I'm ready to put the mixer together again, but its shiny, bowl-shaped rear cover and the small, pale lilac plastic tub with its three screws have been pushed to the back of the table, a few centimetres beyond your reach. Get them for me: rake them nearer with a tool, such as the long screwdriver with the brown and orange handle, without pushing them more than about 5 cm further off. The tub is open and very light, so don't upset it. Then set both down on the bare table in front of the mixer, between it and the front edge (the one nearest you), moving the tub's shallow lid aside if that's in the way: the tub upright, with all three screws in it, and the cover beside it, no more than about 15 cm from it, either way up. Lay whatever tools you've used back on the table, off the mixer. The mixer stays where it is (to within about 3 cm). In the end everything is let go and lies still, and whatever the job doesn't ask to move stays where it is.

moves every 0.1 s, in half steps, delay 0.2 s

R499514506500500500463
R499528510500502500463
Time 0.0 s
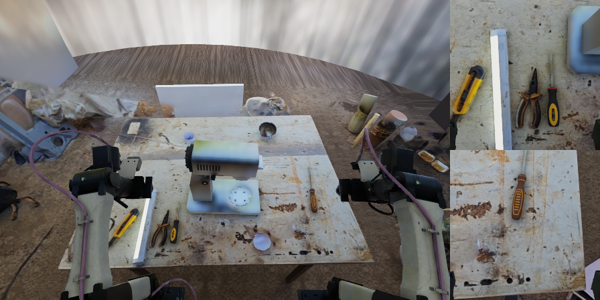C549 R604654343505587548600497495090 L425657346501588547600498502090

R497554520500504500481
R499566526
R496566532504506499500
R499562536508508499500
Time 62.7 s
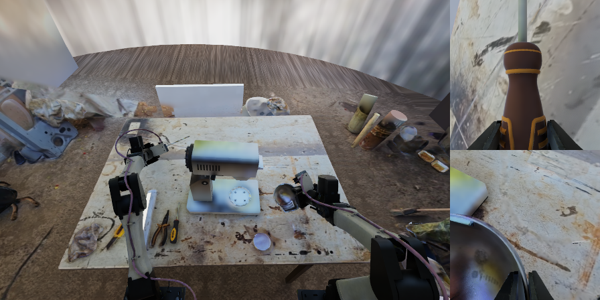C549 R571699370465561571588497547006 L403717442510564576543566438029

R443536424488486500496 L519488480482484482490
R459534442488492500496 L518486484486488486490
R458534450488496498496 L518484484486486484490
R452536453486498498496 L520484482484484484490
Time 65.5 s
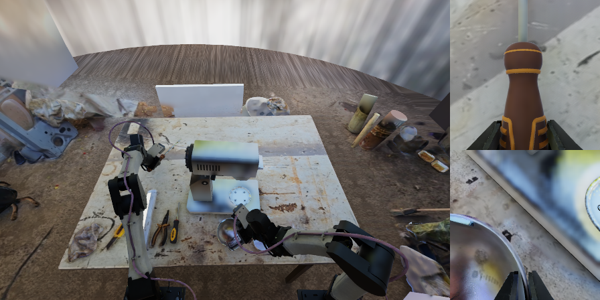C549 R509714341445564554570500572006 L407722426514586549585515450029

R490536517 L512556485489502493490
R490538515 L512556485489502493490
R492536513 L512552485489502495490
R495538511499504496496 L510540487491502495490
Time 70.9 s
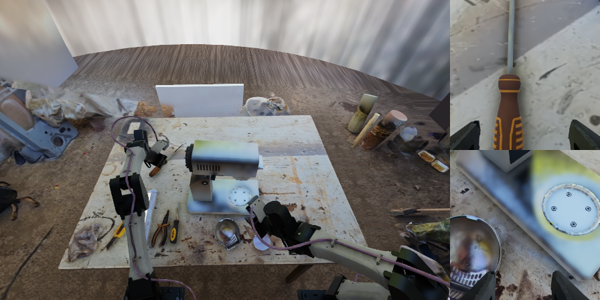C549 R523694340448563558574498568036 L417715425519586547587507451059

R518482486496490499500 L584482549518486484500
R509484493498492502500 L582474551520486484500
R501476496501494504500 L584470553520486484500
R494476497501494506500 L578476548518486484500
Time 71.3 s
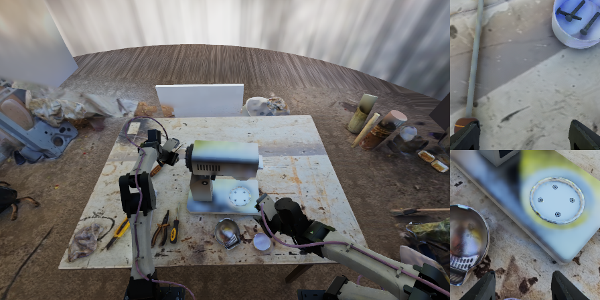C549 R530692339449565557573498568036 L431715430523583551589504454059

R492478499503496506500 L554482537514488488500
R492476501503496506500 L542494534511488489500
R492474503503496506500 L532506530509488493500
R492476503503496506500 L531512528509490495500
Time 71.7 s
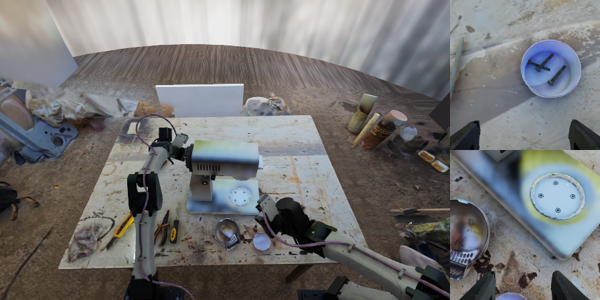C549 R531692339449566555573498569036 L443712436526577558591501458059

R494480503503498504500 L535518525507492495500
R498490502 L534526520505494495500
L526534517501494496500
L516538514498494498500
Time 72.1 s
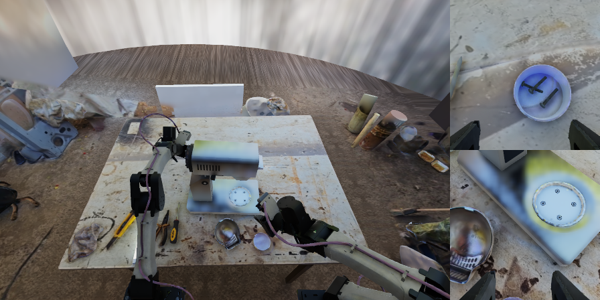C549 R530689339447564556572499570036 L448709439526573564592501461059

L513544512
L514542514
L518536518502496498500
L518532518
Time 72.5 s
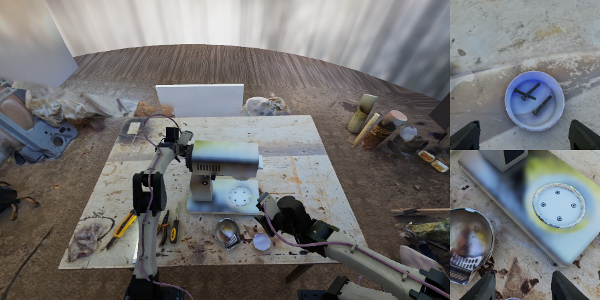C549 R530689339447564556571499570036 L450711440526573564593499463059

L514526516
L509528511
L507532509
L505534507
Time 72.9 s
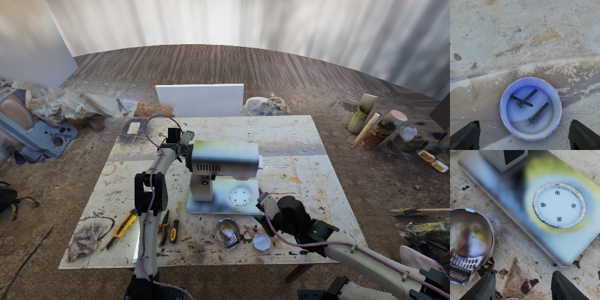C549 R530688339447564556571499570036 L452711441526571565593499464059

L505534507
L505530505
L503514504
L503494506
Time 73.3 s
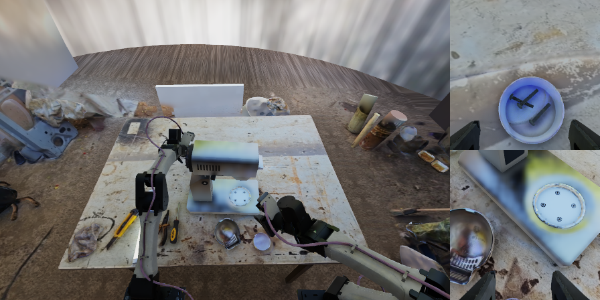C549 R530688339447564556571499570036 L452715442526572565593499464059

L501484506
L499484506
L500494500
L500494500
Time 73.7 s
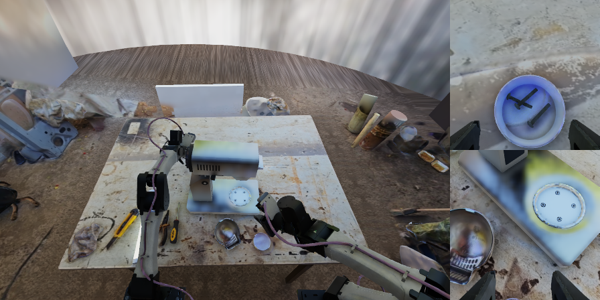C549 R530688339447564556571499570036 L453716442525572565593499465059

L500494500
L500496500
hold
hold
hold
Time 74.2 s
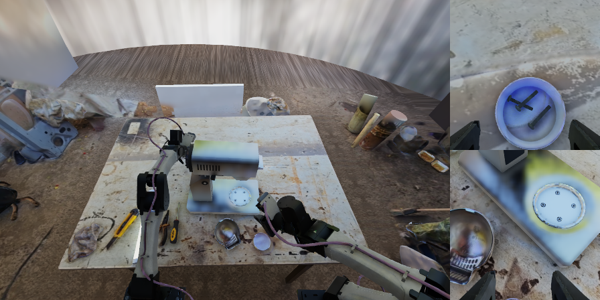C549 R530688339447564556571499570036 L453716443525571565594499465059

L498498498498500500530
L500498498498500500530
L500498498498502500516
L499504496
L499508494
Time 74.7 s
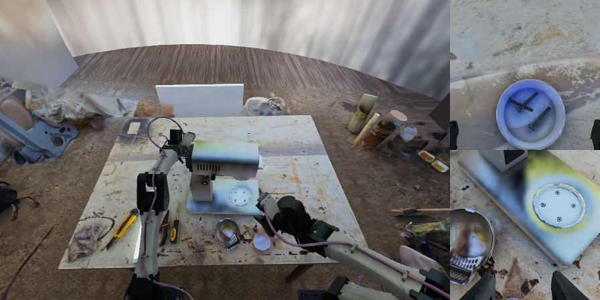C549 R530688339447564556571499570036 L453715443525571566594500465088

L501508496
L500512498
L502518502
L505532509
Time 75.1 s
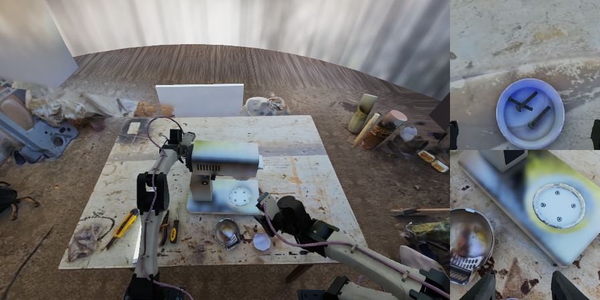C549 R530688339447564556571499570036 L453715443525572565594499465088

L506548515
L506548513
L508550513
L510540513
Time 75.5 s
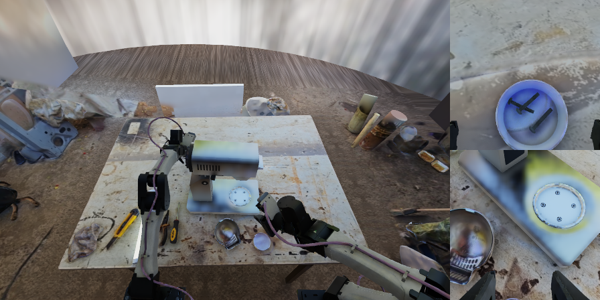C549 R530688339447564556571499570036 L453718444525572565594499465088

L510530517
L510522515
L510520515
L508520513
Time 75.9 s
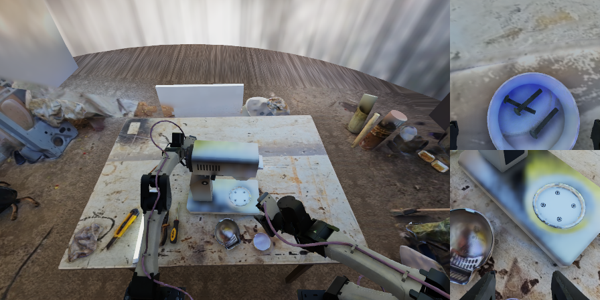C549 R530688339447564556571499570036 L453724444525573563593498464088

L508522513
L508524513
L508520513
L509518511
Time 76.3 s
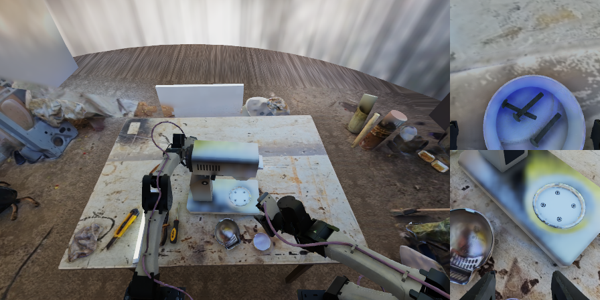C549 R530688339447564556571499570036 L453726445525573563593499464088

L509516511
L509512509
L507510509
L507510505
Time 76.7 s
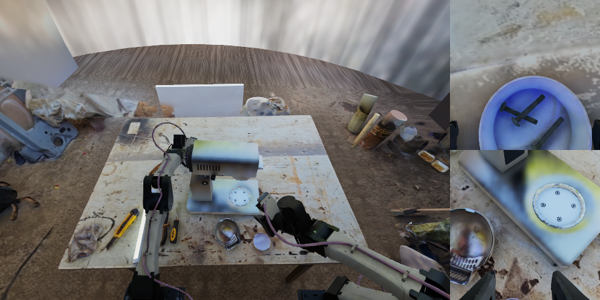C549 R530688339447564556571499570036 L454728446526573564593499464088

L505510507
L505510505
L505510505
L505508505
L504510502
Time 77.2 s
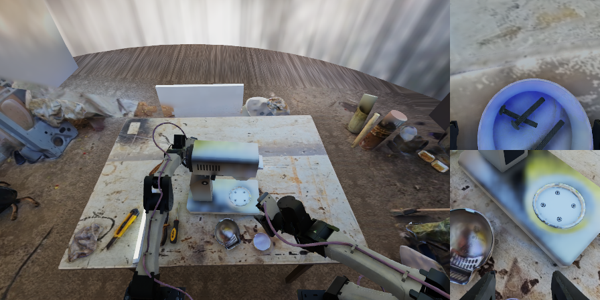C549 R530688339447564556571499570036 L454728447526572564593499464088

L502508500
hold
hold
hold
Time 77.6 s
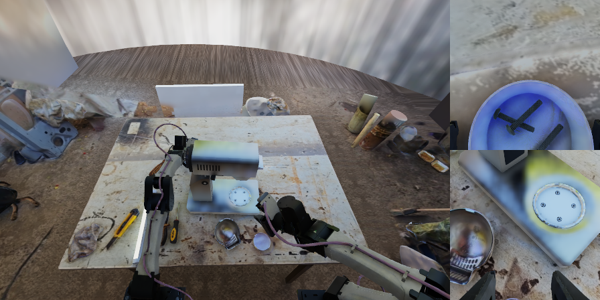C549 R530688339447564556571499570036 L455730447526572564593499464088

hold
hold
L498498500500500500467
L498498500500500500467
L498498500500500500483
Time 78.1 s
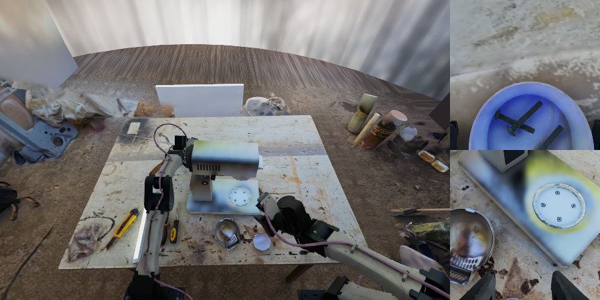C549 R530688339447564556571499570036 L455730447526572565593499464081

L498498500500500500495
L498498500500500500495
L498498500500500500495
L500498500500500500505
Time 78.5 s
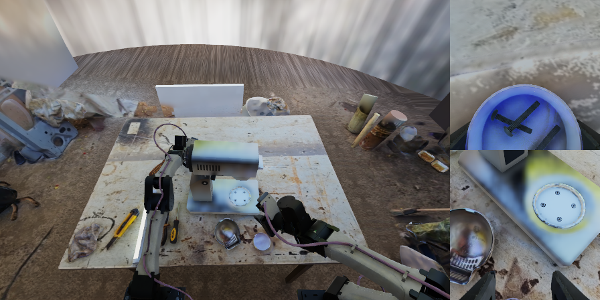C549 R530688339447564556571499570036 L455730447526572565593499464061

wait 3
L498492500
L498488500
L497468494
L495448489
L491426479
L490406470
L491400475
L494404485508500499500
L495428493508500499500
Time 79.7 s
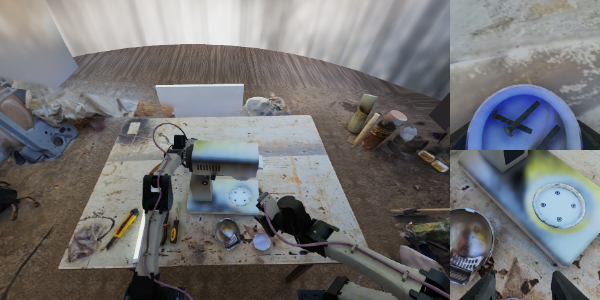C549 R530688339447564556571499570036 L455727443526574562593498464061

L495454495
L496466499
L496466499
L496464499
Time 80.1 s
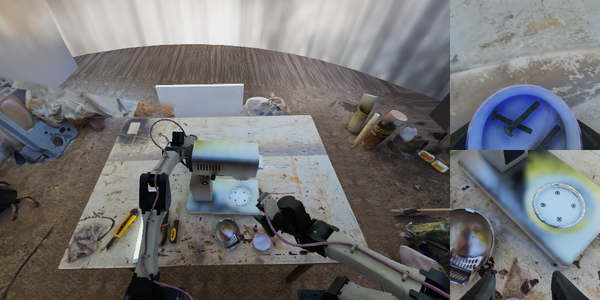C549 R530688339447564556571499570036 L455720442526573563593498464061

L496466499
L496464503
L496474503
L496490501
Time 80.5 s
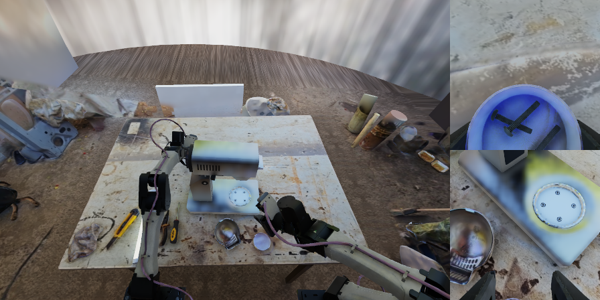C549 R530688339447564556571499570036 L455718442526573564593499464061

hold
L500506500
L502506500
L502506500
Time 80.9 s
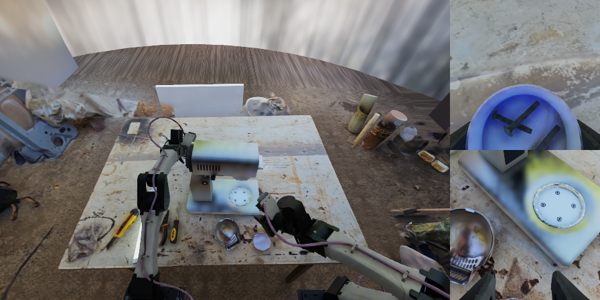C549 R530688339447564556571499570036 L454715443526571565593499464061

L502506500
L502506500
L502506500
L502506500
L502506500
L502506500
L502504500
L502504500
L502504500
L500506500
L500506500
L500508500
L497502494
L490498485
L477490461498506502500
L461476439500510502500
L460448451506510501500
L457422456516512500500
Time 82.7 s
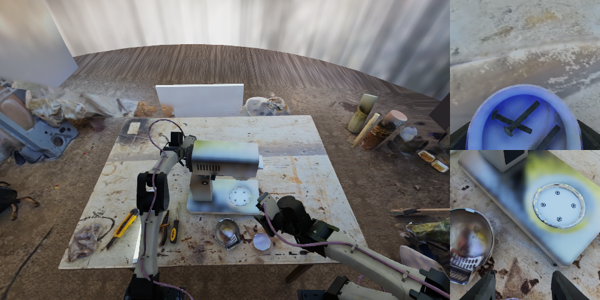C549 R530688339447564556571499570036 L453720437527575560593497462061

L463422455518518498500
L466442433514524500500
L478458453512520500500
L480464449510520499500
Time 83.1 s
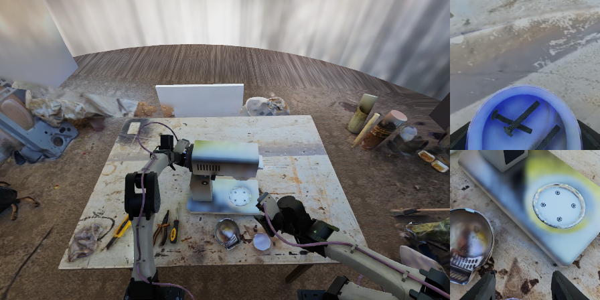C549 R530688339447564556571499570036 L446715428530575559590497457061

L486466440510524499500
L484468419508528499500
L485464442510522499500
L487462442510524499500
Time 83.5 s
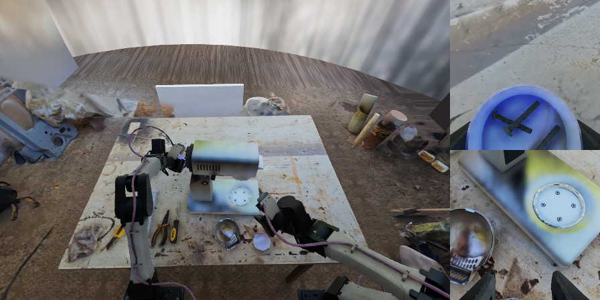C549 R530688339447564556571499570036 L442714418536575556586497449061

L493468431508526499500
L494476406504530499500
L495478427502524498500
L499478425504526499500
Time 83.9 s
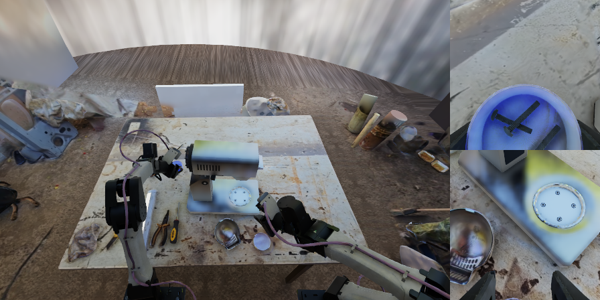C549 R530688339447564556571499570036 L439711409542573554580499440061

L505482416502528498500
L506488394498532498500
L504486418501524496500
L508486418501526496500
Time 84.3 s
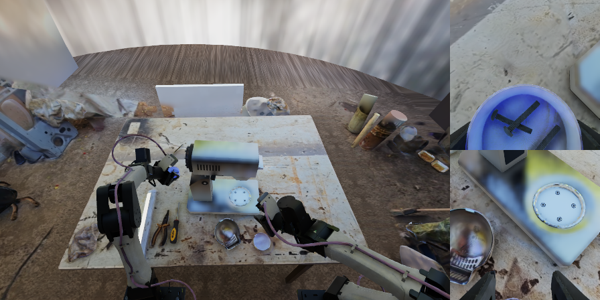C549 R530688339447564556571499570036 L437709398547573549572500431061

L516490409501530496500
L518494391497532496500
L515492413499526496500
L521490412499526494500
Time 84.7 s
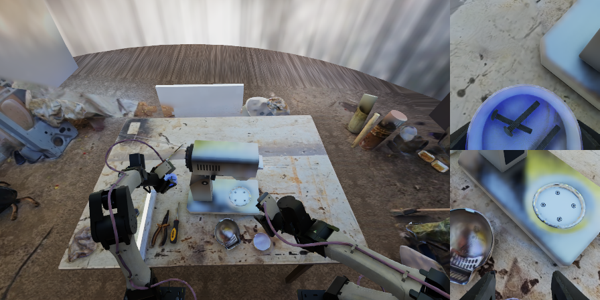C549 R530688339447564556571499570036 L436708387553573543563501422061

L526492407499528494500
L530496389495532493500
L526494411497524494500
L532496411497524494500
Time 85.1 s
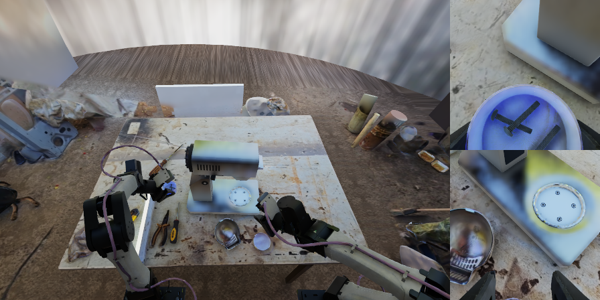C549 R530688339447564556571499570036 L438708376557573537553501415061

L537498404497526494500
L542500392495530493500
L535496414495524493500
L541500417495524491500
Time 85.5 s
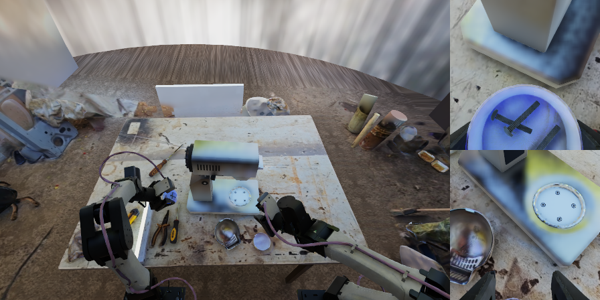C549 R530688339447564556571499570036 L440708365561574530542503409061

L550504412495524491500
L560508397493528491500
L549502418493522491500
L556504423493522491500
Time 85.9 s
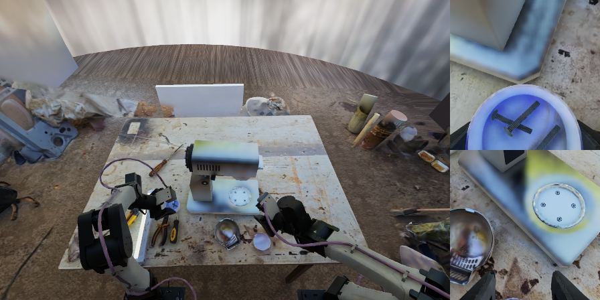C549 R530688339447564556571499570036 L444709354563574523531503405061

L564510422493522491500
L576518409491526491500
L557510433495520493500
L557514445497518494500
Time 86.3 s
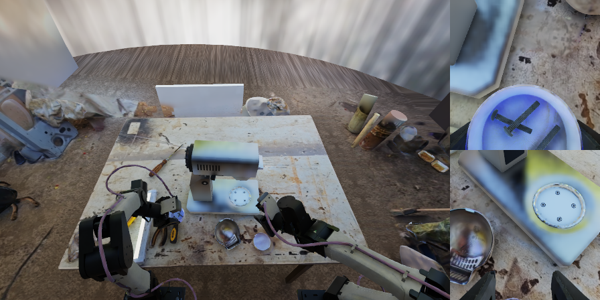C549 R530688339447564556571499570036 L451711344566574514520501402061

L563522450497518494500
L576530439495520493500
L573540447493516493500
L563540462495512493500
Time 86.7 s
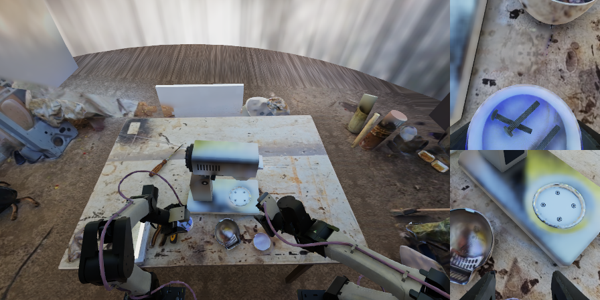C549 R530688339447564556571499570036 L460714337567574506507502400061

L552538472495506493500
L539542479495502493500
L527542479491500495500
L519538480491498495500
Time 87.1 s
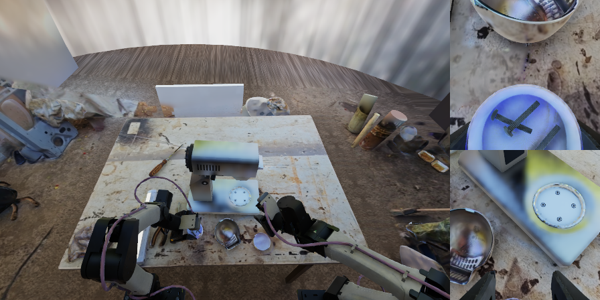C549 R530688339447564556571499570036 L470720333568574501498503400061

L516530482491498495500
L513528477491498495500
L509526475491498495500
L508526473489498495500
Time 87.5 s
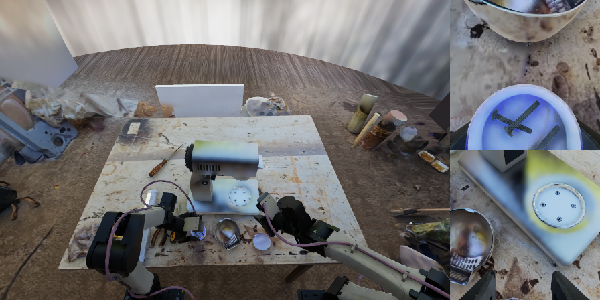C549 R530688339447564556571499570036 L472725334568573501497504400061

L508526471489498495500
L508522471488500496500
L506520470488500496500
L506514470488500496500
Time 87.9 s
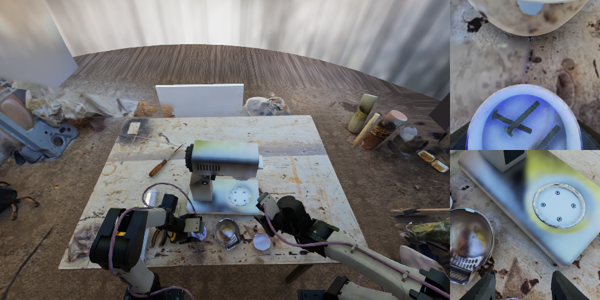C549 R530688339447564556571499570036 L472728334568573502498504400061

L506512469486500496500
L506510467486500496500
L506508467486500496500
L506508467486500496500
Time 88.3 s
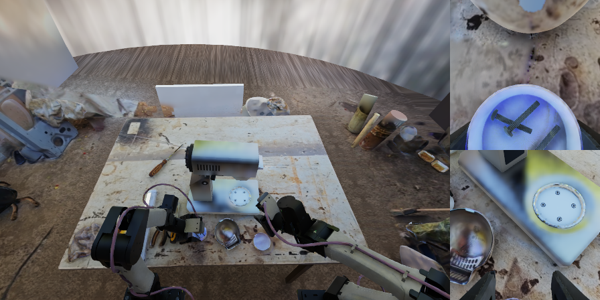C549 R530688339447564556571499570036 L472729334568573502498505400061

L506508467486500496500
L506506470486500496500
L503506478490500497500
L500504484492500499500
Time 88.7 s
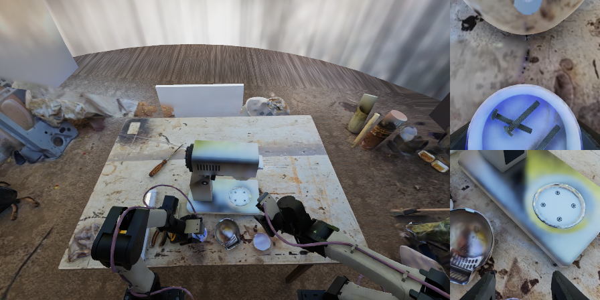C549 R530688339447564556571499570036 L473730333569573501498503400061

L500504488494500501500
L497504492
L497504496
L496504498
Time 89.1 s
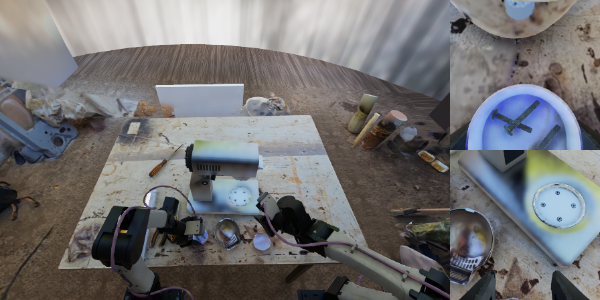C549 R530688339447564556571499570036 L473730331570571499498500400061

L496502499
L496502499
L496502499
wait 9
L498502500500500502521
L498502500500500502521
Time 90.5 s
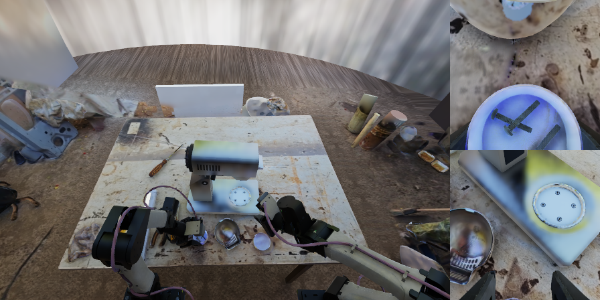C549 R530688339447564556571499570036 L473730330570571498498499400061

L500500502500500500512
L507494509505500495500
L507494509505500495500
L507494509505500495500
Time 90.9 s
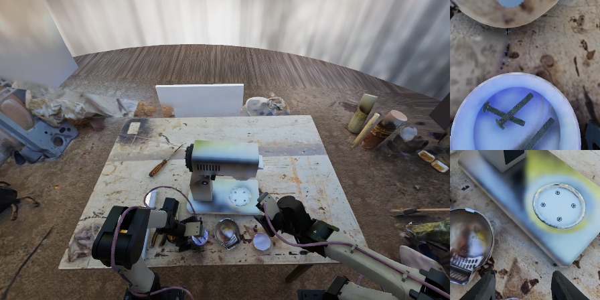C549 R530688339447564556571499570036 L472731329568574497498497400081

L507494509505500495500
L507494509505500495500
L503486506503500494500
L501480504
L492460501
L486438502
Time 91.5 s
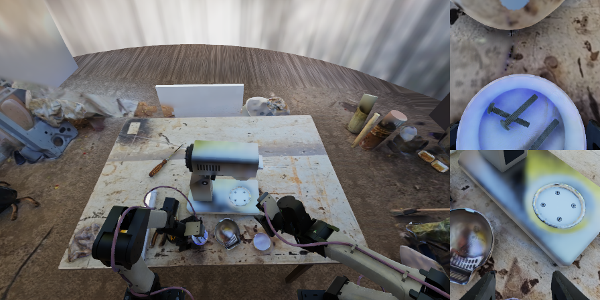C549 R530688339447564556571499570036 L472731330568573498498498400081

L471410506
L463394503
L442390493
L426390480490506497500
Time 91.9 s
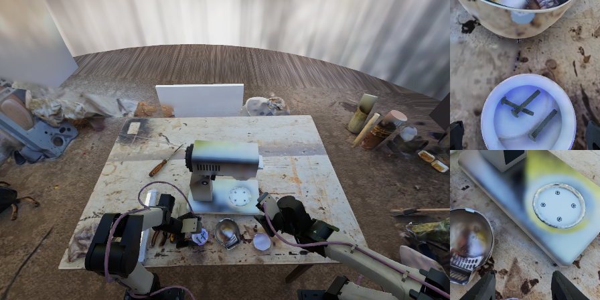C549 R530688339447564556571499570036 L469722332568573500499501400081

L415396473488506498500
L414400465490508497500
L437424458490510499500
L455444456488512498500
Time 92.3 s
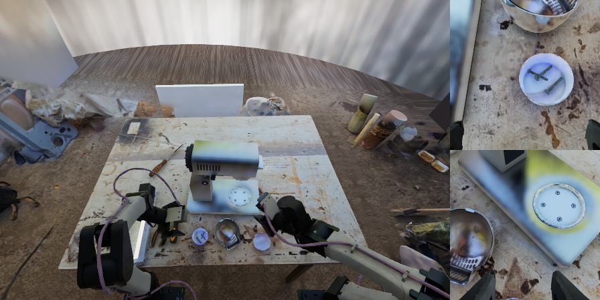C549 R530688339447564556571499570036 L456706336569573504502504400081

L481468459488512498500
L494482467490510499500
L497490475490506501500
L496494481492504501500
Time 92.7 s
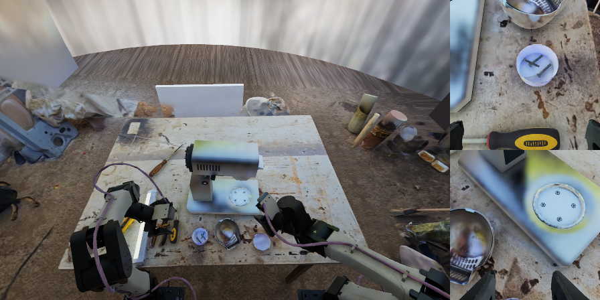C549 R530688339447564556571499570036 L449698333570572502500503400081

L496494485492502501500
L496494487494502501500
L495494491494502501500
L497496494
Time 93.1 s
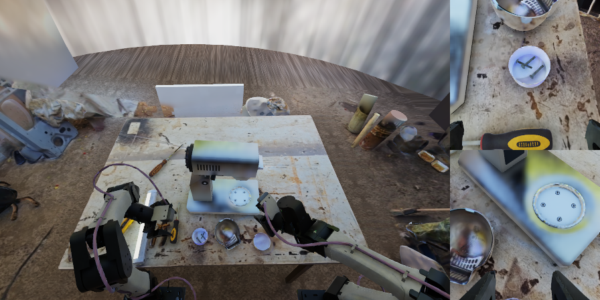C549 R530688339447564556571499570036 L449698331570572499498501400081

hold
hold
hold
hold
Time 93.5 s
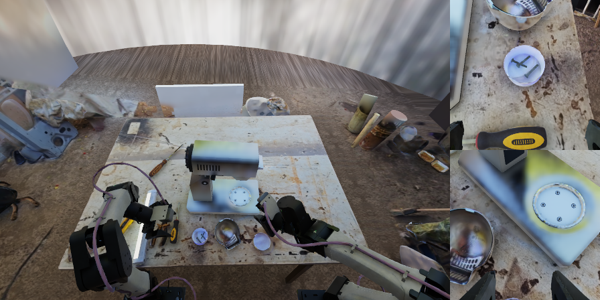C549 R530688339447564556571499570036 L449697330569572497497499400081

hold
hold
hold
hold
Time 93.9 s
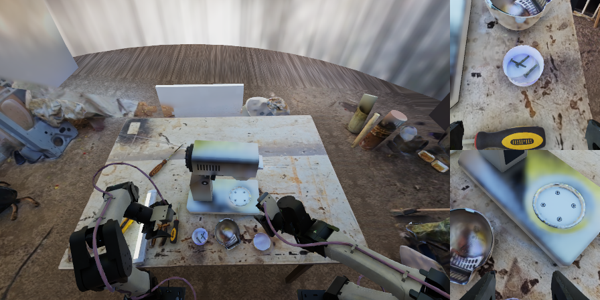C549 R530688339447564556571499570036 L449697330569572497497499400081

hold
hold
hold
hold
